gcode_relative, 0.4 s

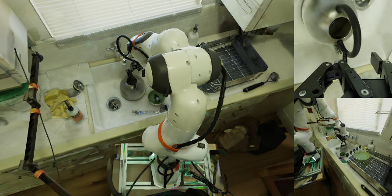R 518 181 99, 16 49 -86, -37 83 41, 48. Camera -174 107 1075, 45 0 -89, 0 -100 0

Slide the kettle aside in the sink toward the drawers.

G91 G1 X3.4 Y21.9 Z-32.7 A1.4 B-3.4 C-2.2 S48.0
